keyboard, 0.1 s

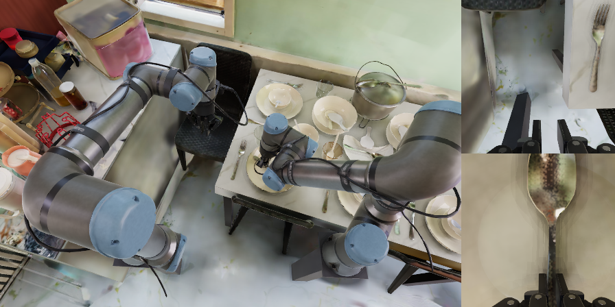R 155 1023 527, 1 100 -1, -60 0 -80, 11. L -94 816 557, -4 99 -13, 95 0 -31, 19. Camera 1049, 0 87 49, 100 0 0

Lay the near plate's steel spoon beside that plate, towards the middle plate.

R> r7 x11
